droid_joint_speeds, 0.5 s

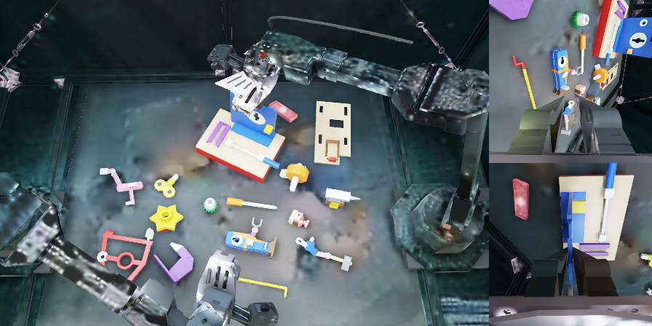R joints -31 21 -10 -1 71 -1, 248 -56 146, 9 12 -99, -87 49 -2, 5. L joints -32 31 -8 50 77 -29, -112 -8 124, 66 -35 -66, 65 -17 74, 14. Camera -313 -21 961, 45 -1 -89, -1 -100 1

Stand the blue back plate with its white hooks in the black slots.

[0.00, -0.01, 0.00, -0.01, 0.02, 0.00, 0.64, 0.00, 0.00, 0.00, 0.00, 0.00, 0.00, 0.74]
